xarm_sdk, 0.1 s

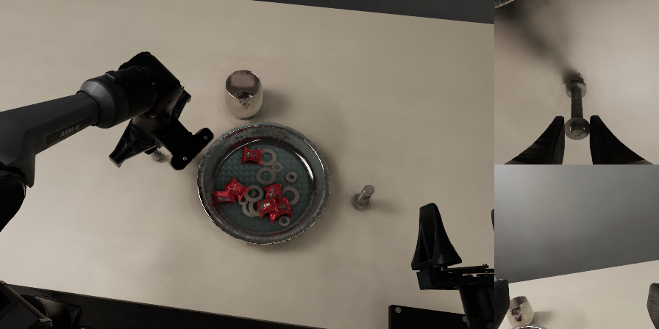R 180 -257 249, 98 20 4, 20 -93 -31, 100. L 319 192 68, 12 22 -97, -85 53 2, 18. Camera -13 -19 741, 42 6 -91, 13 -99 0
right.set_servo_cartesian([180.3, -257.1, 248.6, -82.3, -71.9, -85.7])
right.set_gripper_position(850)
left.set_servo_cartesian([319.4, 191.9, 67.9, 178.8, 14.6, -122.6])
left.set_gripper_position(155)

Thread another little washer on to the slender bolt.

right.set_servo_cartesian([180.3, -257.2, 248.7, -82.1, -72.0, -85.9])
left.set_servo_cartesian([318.5, 190.1, 63.7, 178.8, 14.7, -122.4])
left.set_gripper_position(104)
